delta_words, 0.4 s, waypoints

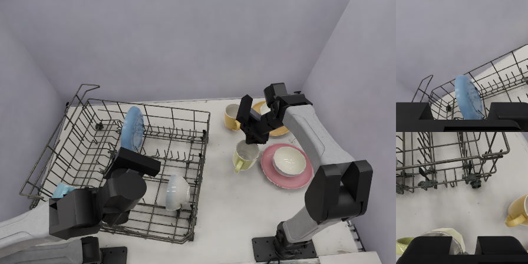R 180 692 439, -55 82 17, 30 0 96, 3. L -200 554 303, -3 21 98, 83 55 -9, 23. Camera 844, 0 82 57, 100 0 0

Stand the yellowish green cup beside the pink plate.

R down 24 near 1 tipnear 1 close 3 L right 0 tipaway 0 close 1
